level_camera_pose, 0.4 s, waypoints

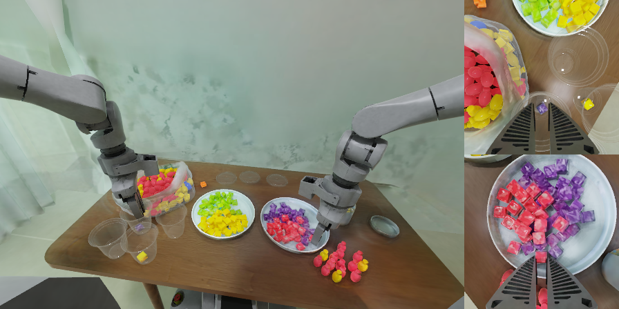R 278 530 380, -2 100 3, 67 -1 75, 18. L -293 487 436, 5 100 2, 38 0 -93, 27. Base. Camera 555, 1 50 86, 100 -2 0
R570633345498600503567499575018 L427622359505600502538500407027 B500500500

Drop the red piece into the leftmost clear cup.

R565622347490599510559498581013 L427610358510599505534501406035
